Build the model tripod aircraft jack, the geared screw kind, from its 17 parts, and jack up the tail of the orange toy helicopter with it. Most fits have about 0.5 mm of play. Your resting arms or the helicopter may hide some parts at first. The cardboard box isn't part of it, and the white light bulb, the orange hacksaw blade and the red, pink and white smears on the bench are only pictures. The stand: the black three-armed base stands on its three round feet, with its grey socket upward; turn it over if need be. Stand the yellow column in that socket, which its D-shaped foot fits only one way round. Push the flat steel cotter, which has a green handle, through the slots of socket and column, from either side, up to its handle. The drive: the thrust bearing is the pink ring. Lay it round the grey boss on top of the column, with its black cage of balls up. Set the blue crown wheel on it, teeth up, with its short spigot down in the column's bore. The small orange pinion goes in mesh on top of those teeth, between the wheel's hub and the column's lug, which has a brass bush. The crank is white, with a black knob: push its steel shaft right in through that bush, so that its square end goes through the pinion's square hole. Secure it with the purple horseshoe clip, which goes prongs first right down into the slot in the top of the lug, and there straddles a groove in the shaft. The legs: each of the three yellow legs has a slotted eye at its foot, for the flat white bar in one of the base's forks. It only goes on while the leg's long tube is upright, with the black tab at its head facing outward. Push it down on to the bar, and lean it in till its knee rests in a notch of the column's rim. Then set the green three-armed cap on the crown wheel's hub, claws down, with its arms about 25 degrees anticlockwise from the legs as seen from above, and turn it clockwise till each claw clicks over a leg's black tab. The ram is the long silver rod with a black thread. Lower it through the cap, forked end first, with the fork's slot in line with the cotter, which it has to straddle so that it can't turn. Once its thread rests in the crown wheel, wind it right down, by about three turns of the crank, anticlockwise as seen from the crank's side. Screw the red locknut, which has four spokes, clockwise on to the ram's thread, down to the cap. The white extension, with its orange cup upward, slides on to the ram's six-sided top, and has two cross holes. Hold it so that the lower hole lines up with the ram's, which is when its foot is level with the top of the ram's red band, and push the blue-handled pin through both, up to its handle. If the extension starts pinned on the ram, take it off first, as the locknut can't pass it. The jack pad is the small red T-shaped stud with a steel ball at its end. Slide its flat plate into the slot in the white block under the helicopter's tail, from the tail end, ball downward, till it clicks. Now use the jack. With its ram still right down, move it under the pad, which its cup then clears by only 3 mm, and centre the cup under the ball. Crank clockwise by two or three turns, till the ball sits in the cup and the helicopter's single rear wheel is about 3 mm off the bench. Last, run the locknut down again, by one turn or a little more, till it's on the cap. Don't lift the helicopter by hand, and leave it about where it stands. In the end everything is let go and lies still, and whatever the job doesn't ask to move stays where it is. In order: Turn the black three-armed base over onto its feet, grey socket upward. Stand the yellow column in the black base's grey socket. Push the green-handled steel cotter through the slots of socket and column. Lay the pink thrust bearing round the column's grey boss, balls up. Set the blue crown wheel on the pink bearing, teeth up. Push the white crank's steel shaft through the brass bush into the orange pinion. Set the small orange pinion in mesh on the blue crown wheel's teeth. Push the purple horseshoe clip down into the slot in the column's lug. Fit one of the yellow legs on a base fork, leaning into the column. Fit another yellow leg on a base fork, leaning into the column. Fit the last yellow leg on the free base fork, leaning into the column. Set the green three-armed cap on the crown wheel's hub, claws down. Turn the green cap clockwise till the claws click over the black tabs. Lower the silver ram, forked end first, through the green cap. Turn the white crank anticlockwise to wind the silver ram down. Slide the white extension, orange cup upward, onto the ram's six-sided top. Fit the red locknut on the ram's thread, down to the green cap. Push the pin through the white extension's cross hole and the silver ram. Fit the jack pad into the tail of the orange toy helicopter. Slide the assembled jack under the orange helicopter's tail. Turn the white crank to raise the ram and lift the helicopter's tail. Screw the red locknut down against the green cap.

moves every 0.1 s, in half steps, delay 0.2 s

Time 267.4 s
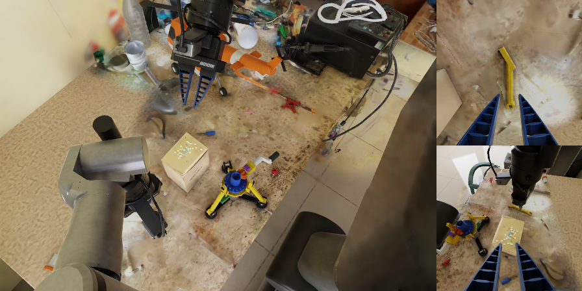C561 R483625343476571433406500534021e558547376 L450674301498600500424499435028e471577244

L499518499499500496500
L499536499496500493500
L503536500498498494500
L504526502
L501520501
L503518500
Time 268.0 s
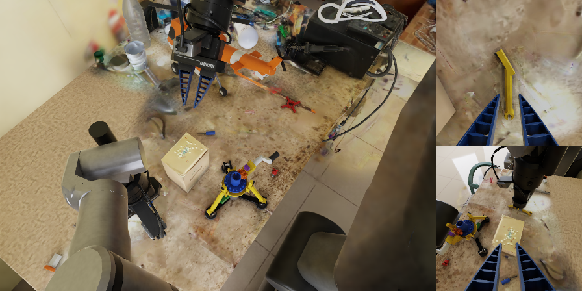C561 R483625343476571433406500534021e558547376 L449680301501600498424500435028e474580248

L503510500499500499472
L501506499499500499472
L501502501499500499485
L501500501500500500491
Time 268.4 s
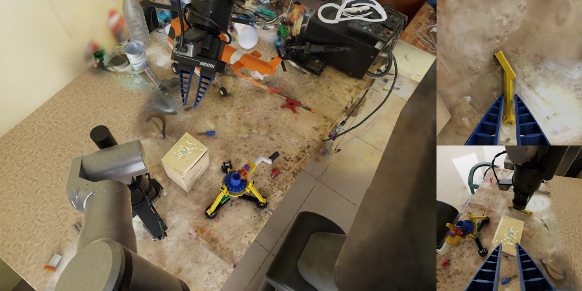C561 R483625343476571433406500534021e558547376 L449683301502600498424500435013e475581250

L501500501500500500491
L500500500500500500491
hold
hold
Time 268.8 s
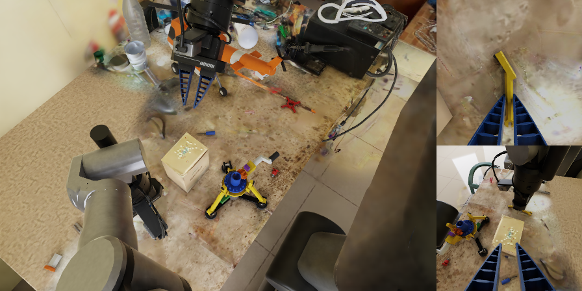C561 R483625343476571433406500534021e558547376 L450683301502600498424500435011e475581250

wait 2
L500482500
L500464500
L493446507512528519491
L491436514523554535491
L497446508529570544491
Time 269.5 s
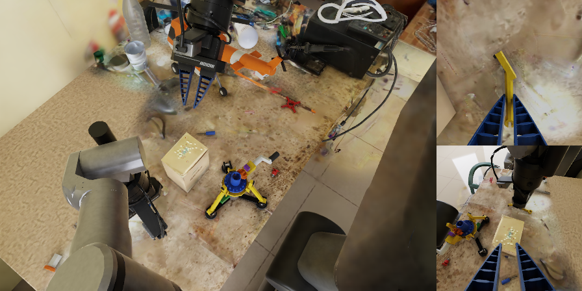C561 R483625343476571433406500534021e558547376 L449678301500600499422499437011e473579246

L500458506530574549491
L501464504530574549491e501498392
L502462506530574549491e512504393
L502462506530572549491
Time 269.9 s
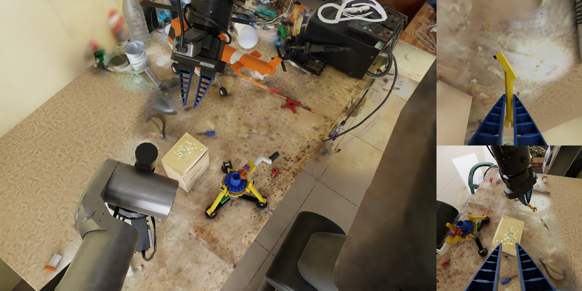C561 R483625343476571433406500534021e558547376 L447668305475594522406481473011e467574228

L504462504530574549491
L511464501527574548491
L513464497527572551491
L520462498528570553491
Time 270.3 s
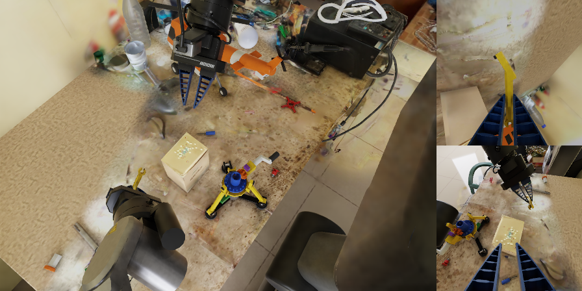C561 R483625343476571433406500534021e558547376 L448657308467570564420444521011e471575207

L525466492525568553491
L544464493526566554491
L554460492528564556491
L570462491528562556491
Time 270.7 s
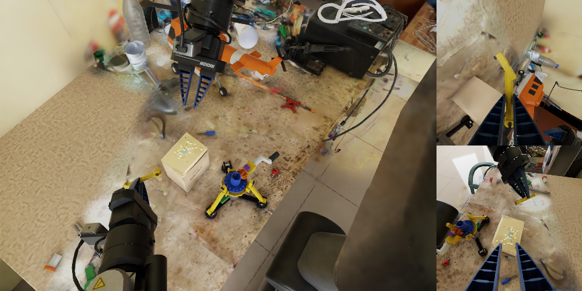C561 R483625343476571433406500534021e558547376 L454648309488544589467414539010e483583195

L574458493528562558491
L569470503522562561491
L559480509519562563491
L548484519517564568491
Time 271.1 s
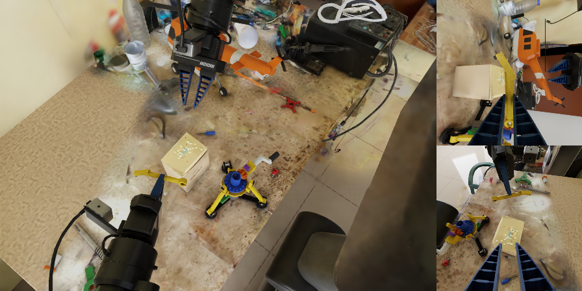C561 R483625343476571433406500534021e558547376 L470641308518527595524406523010e491592196

L545492521513564569491
R510498491504488510500 L544492522513564569491
R522498480504478520500 L545492521514564570491
R536498465505468530505 L551488519516566569491e469486546
